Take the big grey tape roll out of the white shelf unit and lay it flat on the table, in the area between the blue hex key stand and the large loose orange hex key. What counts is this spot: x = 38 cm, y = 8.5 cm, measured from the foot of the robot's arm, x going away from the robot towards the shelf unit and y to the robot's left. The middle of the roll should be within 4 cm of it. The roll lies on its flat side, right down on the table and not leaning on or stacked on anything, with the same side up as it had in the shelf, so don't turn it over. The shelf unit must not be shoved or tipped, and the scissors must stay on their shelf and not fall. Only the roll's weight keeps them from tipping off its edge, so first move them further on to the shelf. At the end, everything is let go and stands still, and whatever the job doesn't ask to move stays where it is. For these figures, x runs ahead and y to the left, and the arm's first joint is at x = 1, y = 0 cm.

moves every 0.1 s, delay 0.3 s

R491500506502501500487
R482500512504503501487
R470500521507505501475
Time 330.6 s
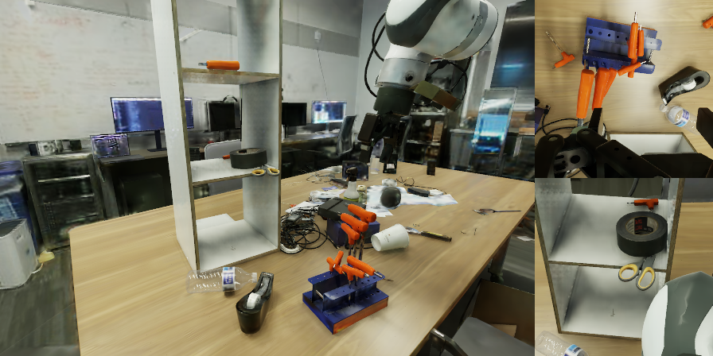C515 R562533397480598501423485438087e615449284

R461501527509506502485
R457501529510506502486
R455501530510507503482
R455500531510507503487
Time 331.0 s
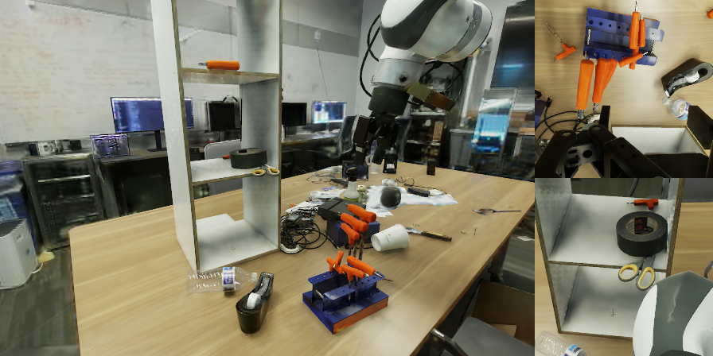C515 R558532400479598506421487440069e614449285

R454499532510507503489
R465498526507506503500
R465498527507506502487
R464498529508506502487
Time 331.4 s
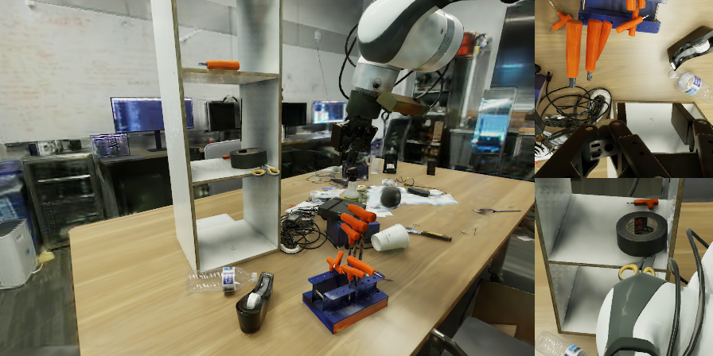C515 R546533408478596517418492443047e610448290

R459497533510507503489
R467498527508505501500
R468499527508505501486
R470498527508505500486
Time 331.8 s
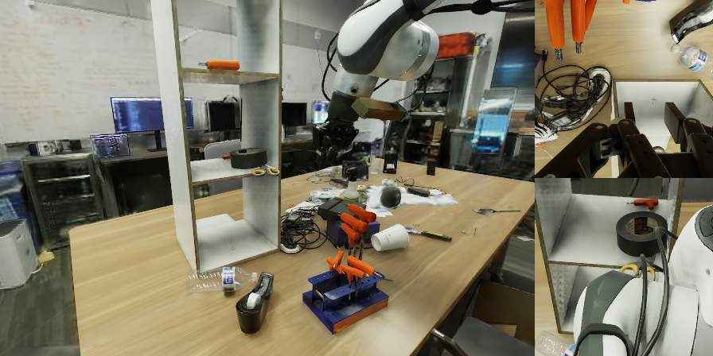C515 R536533414477594526415494447034e605447294

R471497527508505501489
R475498523507505500500
R478498521506504500500
R482498519506503500500
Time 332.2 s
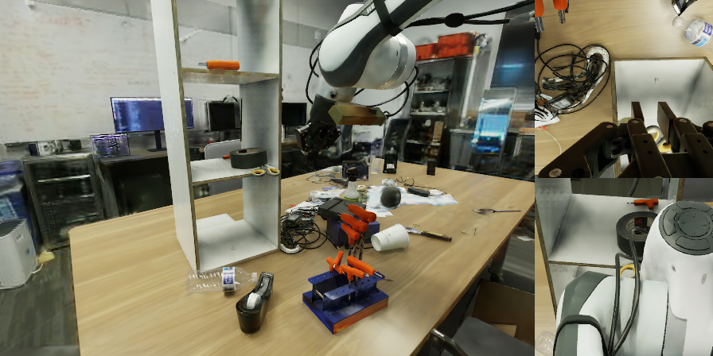C515 R527533420476591534413496451020e600447299

R485497518505503500500
R487497516505503500500
R489496515504503500500
R491496513504502500500
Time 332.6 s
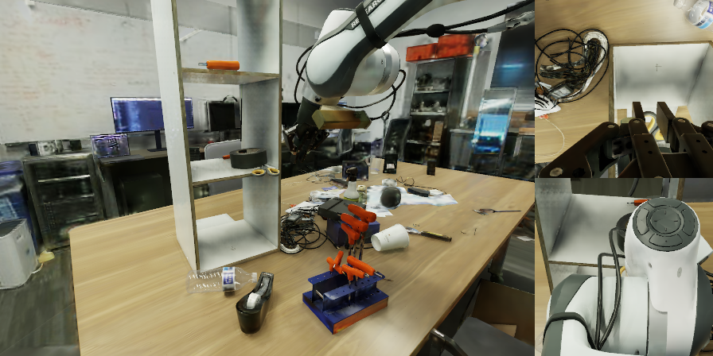C515 R520534424477589539412498453019e597447303

R492497513504502500500
R492497513504502500500
R492497512503502500500
R494497510
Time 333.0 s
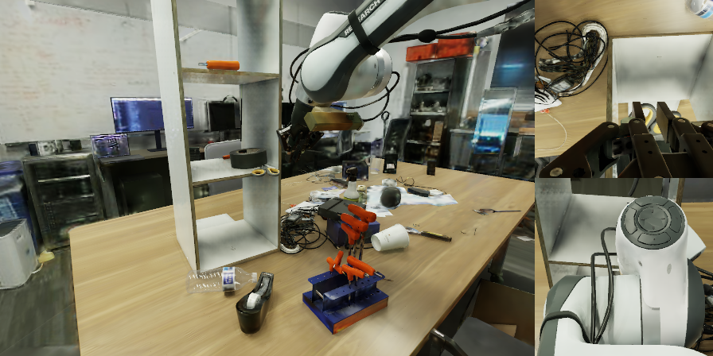C515 R517534427477588542411498455019e595447305

R496497509
R498497508
R499497507
R499497507
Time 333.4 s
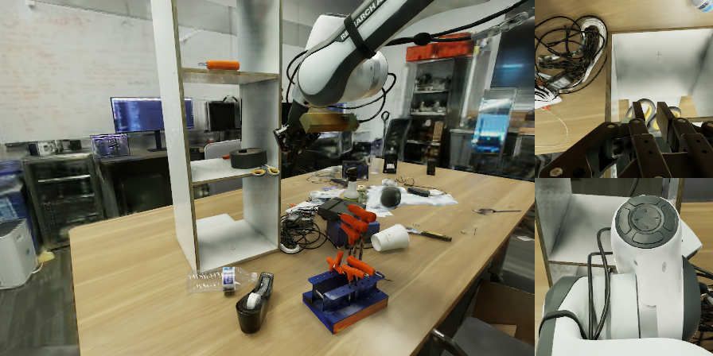C515 R516534428477587543410498456019e594448307

R499497505
R498498504
R499499502
R499499502
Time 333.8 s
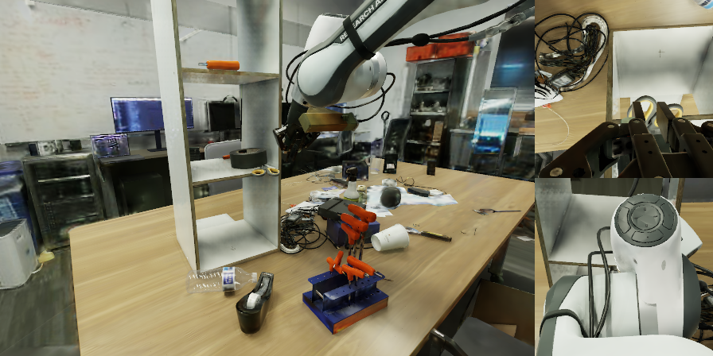C515 R515533429478587544410499456019e593448307

R499499502
R499499502
R500499502
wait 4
R497509501
R495520501
R493534501
R493545500
R496537499
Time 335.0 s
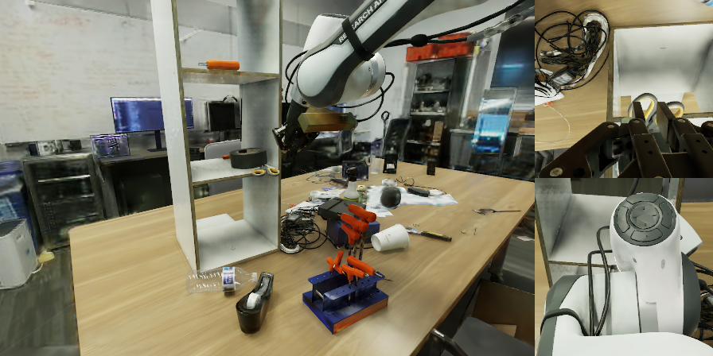C515 R515534430478587545410500457019e593448308

R495537501
R494536503
R492528509
R490521515
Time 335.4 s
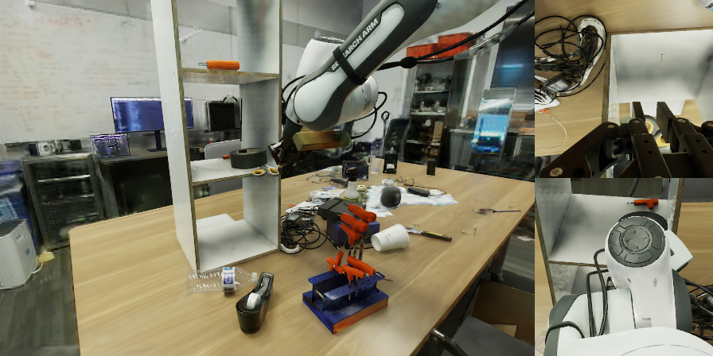C515 R512544431478587545410500457019e589449313

R489511520
R488502524
R487498526
R487497526
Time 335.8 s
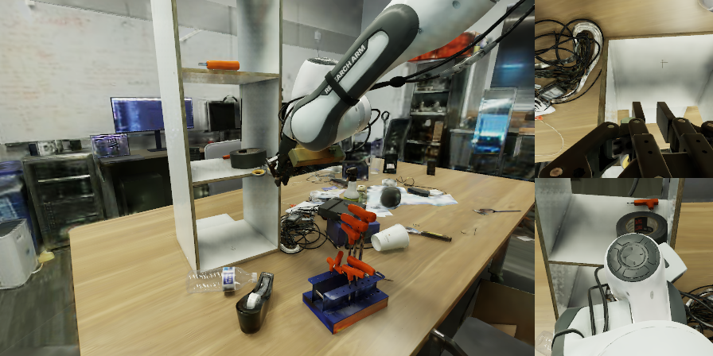C515 R510553433478587544410500457019e585451319

R488498525
R488499524
R489500522
R489499520
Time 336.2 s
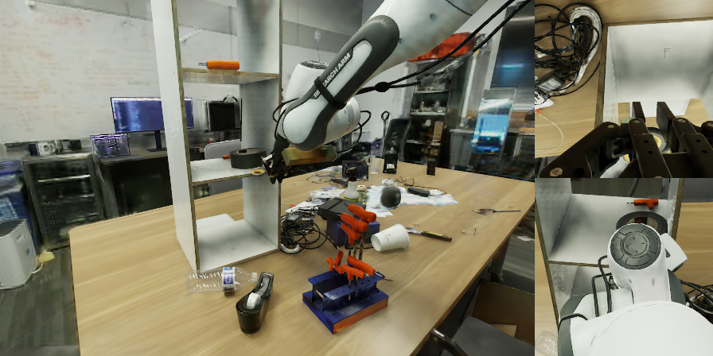C515 R507553440478586546410499457019e582453324

R491499516
R492499512
R498494501
R503489491
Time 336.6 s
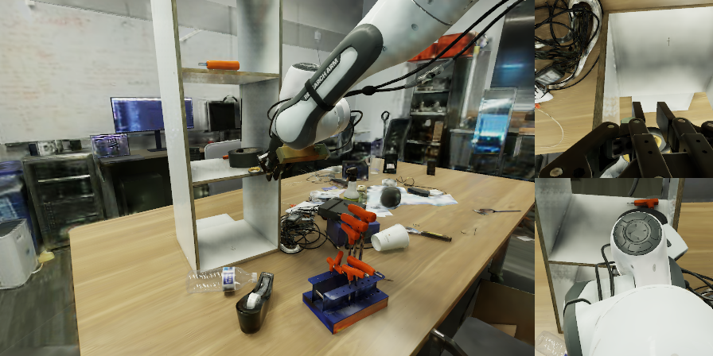C515 R504552447478586547409500458019e579456328

R503477483500497500509
R503466477502497501509
R495451478506495503524
R488441480510493505517
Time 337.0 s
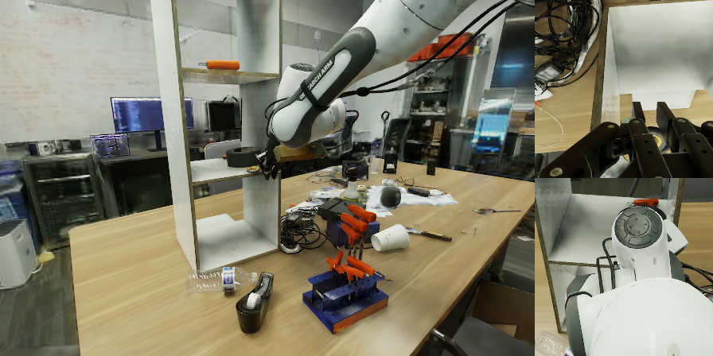C515 R503552449478586547409500458020e578456329

R477445490513493506528
R469454499514493506519
R468473506511496505517
R470487512508498505508
